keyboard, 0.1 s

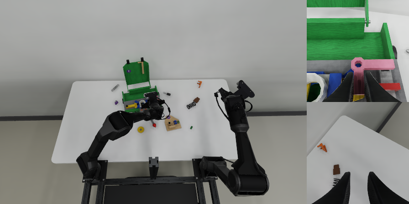R 378 668 402, 37 75 54, 61 24 -75, 20. L -8 911 542, -16 64 75, 98 -1 22, 11. Camera 991, 1 87 50, 100 -1 0

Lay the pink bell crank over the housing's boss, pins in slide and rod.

L> f1 x11
